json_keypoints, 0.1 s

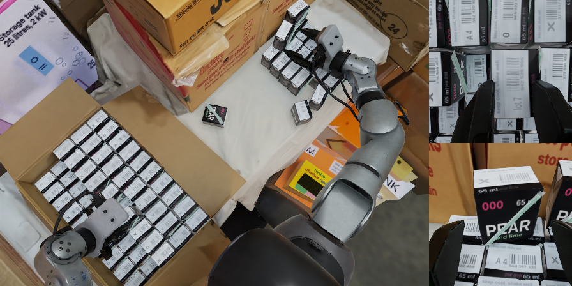R 249 -451 101, 96 1 -29, 1 -100 0, 61. L 289 122 136, -10 -48 -87, -99 16 3, 24. Camera 155 -19 854, 12 -15 -98, -78 -63 0
{"right": {"points": [133.9, -452.8, 135.6, 248.2, -411.1, 100.6, 249.3, -491.6, 100.8]}, "left": {"points": [301.6, 179.1, 240.7, 267.6, 125.5, 136.5, 310.6, 118.5, 135.2]}}

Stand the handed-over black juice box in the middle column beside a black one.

{"right": {"points": [148.0, -452.3, 128.1, 260.9, -408.9, 90.2, 262.7, -490.8, 90.1]}, "left": {"points": [300.4, 175.4, 224.6, 268.9, 121.5, 120.4, 306.6, 115.2, 119.3]}}
